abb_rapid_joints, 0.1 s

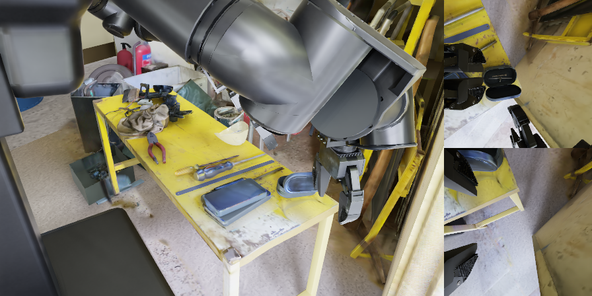R joints -44 -51 57 -74 -134 46 -63, 417 -327 47, 1 0 -100, -37 -93 0, 81. L joints -52 21 -75 -94 100 37 44, 415 -123 122, 32 -47 -82, -51 -82 27, 9. Camera -86 -667 535, 47 72 -51, 84 -55 0
T_ROB_R: MoveAbsJ [-43.9,-51.0,57.4,-74.2,-134.0,46.5,-63.2], vmax, fine, tool0;
T_ROB_R: g_MoveTo 81.2;
T_ROB_L: MoveAbsJ [-52.1,20.9,-75.0,-93.7,100.2,37.1,44.4], vmax, fine, tool0;
T_ROB_L: g_MoveTo 9.4;

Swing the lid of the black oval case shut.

T_ROB_R: MoveAbsJ [-44.3,-49.8,57.4,-73.9,-134.3,45.9,-64.5], vmax, fine, tool0;
T_ROB_R: g_MoveTo 82.0;
T_ROB_L: MoveAbsJ [-51.5,22.5,-74.7,-95.6,99.8,36.9,44.3], vmax, fine, tool0;
T_ROB_L: g_MoveTo 16.7;
